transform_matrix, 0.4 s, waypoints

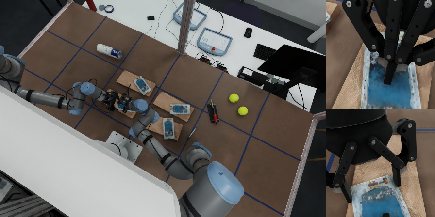R 340 145 46, 0 59 -81, 100 1 0, 0. L 321 197 29, 14 -40 -91, -95 -32 -1, 80. Camera 143 -292 1247, 25 13 -96, 48 -88 0
right matrix: -0.007 1.000 -0.001 0.340 0.811 0.006 0.585 0.145 0.585 0.004 -0.811 0.046; gripper: 0.000
left matrix: 0.286 -0.948 0.140 0.321 -0.859 -0.318 -0.401 0.197 0.424 -0.005 -0.905 0.029; gripper: 0.080

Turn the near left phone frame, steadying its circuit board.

right matrix: -0.005 1.000 -0.001 0.340 0.810 0.005 0.586 0.142 0.586 0.002 -0.810 0.042
left matrix: 0.279 -0.951 0.135 0.321 -0.865 -0.310 -0.394 0.198 0.416 -0.007 -0.909 0.029; gripper: 0.070
